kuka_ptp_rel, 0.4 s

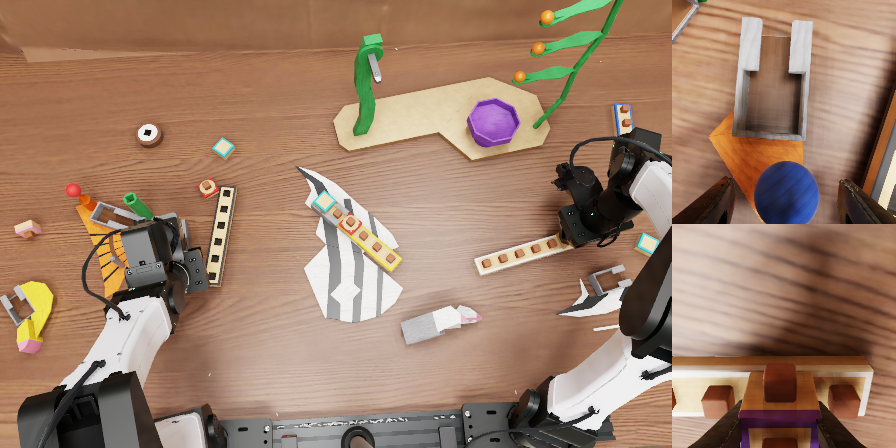R joints -23 111 71 -53 -1 -37, 308 -390 41, 1 0 -100, 23 -97 1, 31. L joints 10 81 29 -8 -1 -1, 294 305 38, 47 10 -88, 19 -98 0, 51. Camera 44 46 888, 34 -2 -94, -6 -100 0

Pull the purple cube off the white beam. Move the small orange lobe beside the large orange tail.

R: GRIP(0.0)
L: PTP_REL {A1 -0.31, A2 0.10, A3 0.23, A4 0.00, A5 -0.48, A6 -0.10}
L: GRIP(51.7)
